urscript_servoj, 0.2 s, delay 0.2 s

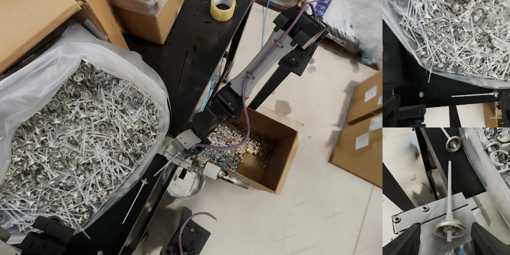R joints 75 140 98 5 0 -1, 165 169 57, 21 78 -59, 97 -25 1, 46. L joints 14 74 91 -78 6 10, 278 499 313, 48 0 -88, 3 -100 1, 90. Camera 88 232 783, 13 -20 -97, -84 -54 0
servoj([1.3066, 2.4390, 1.7128, 0.0933, 0.0030, -0.0146]) # right
rq_move(125) # right
servoj([0.2366, 1.2996, 1.5844, -1.3640, 0.1105, 0.1808]) # left
rq_move(0) # left

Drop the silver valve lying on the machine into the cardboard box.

servoj([1.3039, 2.4868, 1.7677, 0.0687, 0.0030, -0.0153]) # right
